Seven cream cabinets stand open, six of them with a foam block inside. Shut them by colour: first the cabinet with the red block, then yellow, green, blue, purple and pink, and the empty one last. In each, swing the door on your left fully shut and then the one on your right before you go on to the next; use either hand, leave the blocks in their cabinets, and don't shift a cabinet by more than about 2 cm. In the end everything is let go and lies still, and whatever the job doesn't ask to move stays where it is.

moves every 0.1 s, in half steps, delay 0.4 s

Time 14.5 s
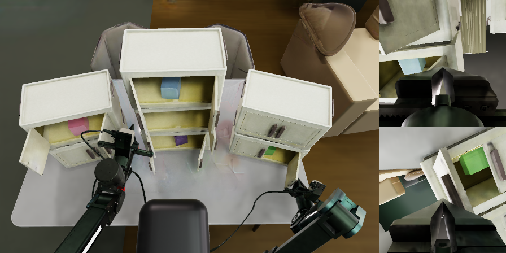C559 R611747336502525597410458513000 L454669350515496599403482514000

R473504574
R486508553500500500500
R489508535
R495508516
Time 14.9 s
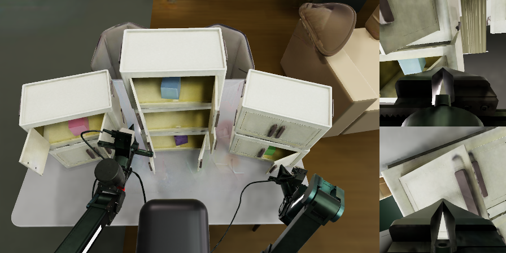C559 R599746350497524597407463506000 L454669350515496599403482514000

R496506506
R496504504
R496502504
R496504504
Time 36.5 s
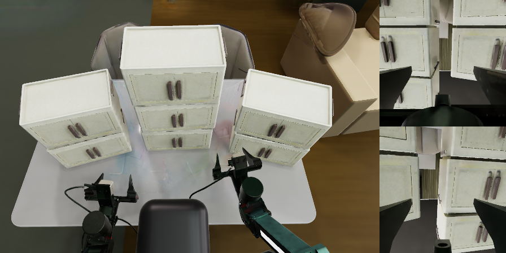C559 R537704344478513597403505477097 L437705321504508600400500504096

hold
hold
hold
hold
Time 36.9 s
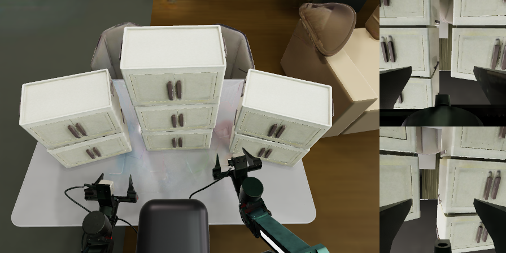C559 R537704344478513597403505477097 L437705321504508600400500504096

done
